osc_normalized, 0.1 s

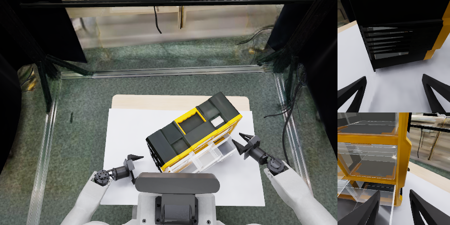R 442 -300 147, 72 64 -27, 66 -75 -1, 46. L 324 148 52, 34 -88 -33, -93 -36 0, 90. Camera 73 7 1280, 40 2 -91, 1 -100 -1

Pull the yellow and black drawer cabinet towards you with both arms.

[-0.010, -0.011, 0.006, 0.000, 0.000, 0.000, -0.02, -0.011, 0.014, 0.000, 0.000, 0.000, 0.000, -0.98]
